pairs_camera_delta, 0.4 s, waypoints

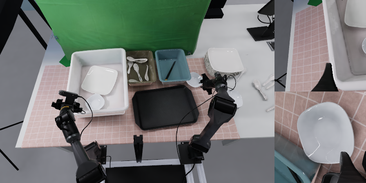R 453 -49 1131, -8 0 100, 33 94 3, 25. L -377 59 878, -34 -27 90, 88 25 40, 60. Camera 1055, -1 -48 -87

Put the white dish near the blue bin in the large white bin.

R: position x=-6 y=+16 z=+59 rotation rx=-0.4 ry=-0.2 rz=+0.1 grip=+1 | L: position x=+0 y=+0 z=+0 rotation rx=+0.0 ry=+0.0 rz=-0.1 grip=-1
